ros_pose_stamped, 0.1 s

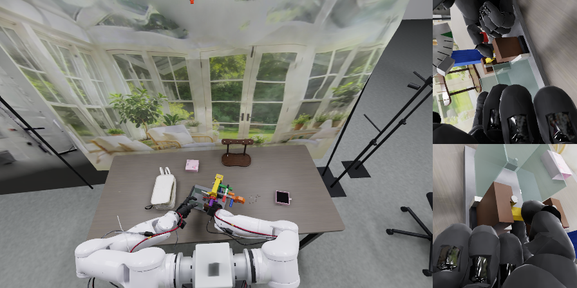R 427 17 65, 87 50 -2, -1 6 100, 7, tips -9 -142 202, -1 -148 191, -10 -118 108, 4 -116 106, 15 -113 97. L 369 97 141, 17 -99 -3, 70 14 -70, 73, tips -46 115 200, -27 198 196, -8 128 111, 4 125 96, 20 119 86. Camera -103 -8 1268, 65 -3 -76, -5 -100 -1
right_pose: {position: {x: 0.4269, y: 0.0175, z: 0.0647}, orientation: {x: 0.341, y: 0.628, z: 0.595, w: 0.367}}
right_gripper: {position: 0.0070}
right_thumb: {thumb_x: -0.0092, thumb_y: -0.1419, thumb_z: 0.2017}
right_index: {index_x: -0.0006, index_y: -0.1482, index_z: 0.1911}
right_middle: {middle_x: -0.0098, middle_y: -0.1176, middle_z: 0.1080}
right_ring: {ring_x: 0.0042, ring_y: -0.1156, ring_z: 0.1064}
right_little: {little_x: 0.0153, little_y: -0.1127, little_z: 0.0967}
left_pose: {position: {x: 0.3693, y: 0.0965, z: 0.1407}, orientation: {x: 0.223, y: 0.682, z: -0.616, w: 0.325}}
left_gripper: {position: 0.0727}
left_thumb: {thumb_x: -0.0465, thumb_y: 0.1154, thumb_z: 0.1999}
left_index: {index_x: -0.0274, index_y: 0.1976, index_z: 0.1962}
left_middle: {middle_x: -0.0079, middle_y: 0.1284, middle_z: 0.1113}
left_ring: {ring_x: 0.0043, ring_y: 0.1249, ring_z: 0.0963}
left_little: {little_x: 0.0203, little_y: 0.1187, little_z: 0.0862}

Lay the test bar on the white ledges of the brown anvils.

right_pose: {position: {x: 0.4277, y: 0.0184, z: 0.0649}, orientation: {x: 0.335, y: 0.631, z: 0.598, w: 0.362}}
right_gripper: {position: 0.0000}
right_thumb: {thumb_x: -0.0095, thumb_y: -0.1421, thumb_z: 0.2017}
right_index: {index_x: -0.0008, index_y: -0.1486, index_z: 0.1914}
right_middle: {middle_x: -0.0097, middle_y: -0.1176, middle_z: 0.1081}
right_ring: {ring_x: 0.0042, ring_y: -0.1155, ring_z: 0.1065}
right_little: {little_x: 0.0151, little_y: -0.1128, little_z: 0.0964}
left_pose: {position: {x: 0.3691, y: 0.0963, z: 0.1407}, orientation: {x: 0.223, y: 0.682, z: -0.616, w: 0.325}}
left_gripper: {position: 0.0749}
left_thumb: {thumb_x: -0.0457, thumb_y: 0.1159, thumb_z: 0.2000}
left_index: {index_x: -0.0268, index_y: 0.1968, index_z: 0.1962}
left_middle: {middle_x: -0.0080, middle_y: 0.1285, middle_z: 0.1111}
